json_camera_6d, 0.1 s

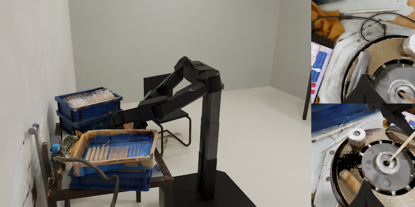R -142 182 2007, -45 76 -48, -84 -18 51, 0. L -274 192 1973, -29 58 76, 86 -18 47, 0. Base. Camera 942, 0 -94 -34
{"right": {"position": [-0.142, 0.182, 2.007], "rotation": [-0.301, -0.630, -0.716, -0.841, -0.179, 0.511], "gripper": 0.000}, "left": {"position": [-0.274, 0.192, 1.973], "rotation": [-0.413, -0.792, 0.449, 0.863, -0.182, 0.472], "gripper": 0.000}, "base": [0.000, 0.000, 0.000]}

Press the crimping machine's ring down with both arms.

{"right": {"position": [-0.140, 0.184, 2.010], "rotation": [-0.310, -0.612, -0.728, -0.843, -0.177, 0.508], "gripper": 0.000}, "left": {"position": [-0.279, 0.194, 1.965], "rotation": [-0.434, -0.785, 0.442, 0.844, -0.183, 0.504], "gripper": 0.000}, "base": [0.000, 0.000, 0.001]}
